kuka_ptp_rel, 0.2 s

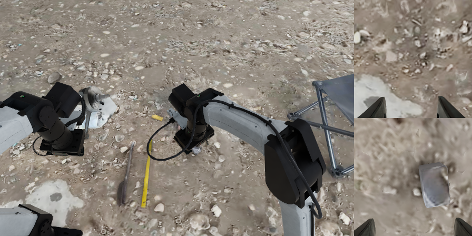R joints 44 117 96 -60 4 -1, 315 -47 82, 16 7 -98, 70 -71 6, 62. L joints -15 70 60 -71 -3 -18, 213 292 139, 16 1 -99, 6 -100 0, 41. Camera -132 -50 787, 61 7 -79, 11 -99 0

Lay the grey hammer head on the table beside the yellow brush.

R: PTP_REL {A1 -2.07, A2 0.83, A3 0.60, A4 -1.00, A5 -0.94, A6 -4.77}
R: GRIP(62.3)
L: GRIP(41.9)
